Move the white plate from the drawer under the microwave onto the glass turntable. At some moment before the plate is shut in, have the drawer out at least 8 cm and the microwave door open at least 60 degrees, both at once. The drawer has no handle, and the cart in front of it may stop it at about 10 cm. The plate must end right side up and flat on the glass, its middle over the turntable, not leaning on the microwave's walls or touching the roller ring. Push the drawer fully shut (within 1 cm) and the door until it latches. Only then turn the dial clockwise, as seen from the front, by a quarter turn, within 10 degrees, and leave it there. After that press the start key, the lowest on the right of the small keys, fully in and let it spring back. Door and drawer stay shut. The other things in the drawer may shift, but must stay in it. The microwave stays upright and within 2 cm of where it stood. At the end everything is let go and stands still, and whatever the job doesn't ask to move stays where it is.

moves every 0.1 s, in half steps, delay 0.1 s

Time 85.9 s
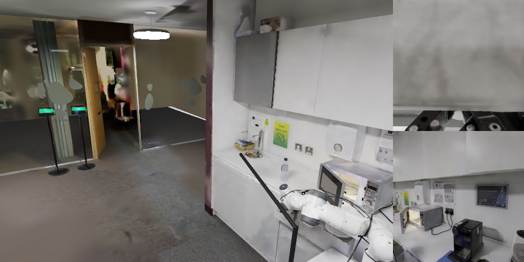C516 R707800672548584526450502587036e670702546

R514524529507498497500
R510522526506498498500
R507520523506498500500
R506520521506498500500
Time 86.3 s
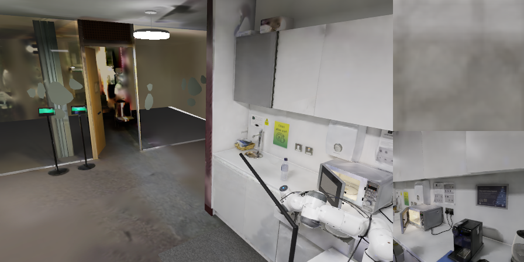C516 R710802674550583526450502587036e670705548

R506522519506498500500
R506522519504496500500
R506524519504496500500
R506524519505496502500
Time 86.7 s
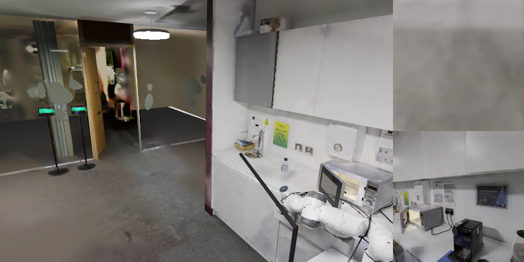C516 R711804675550582526450503587036e671707548

R503522518505496502500
R500518517505498502500
R498514516505498502500
R495512515505498502500
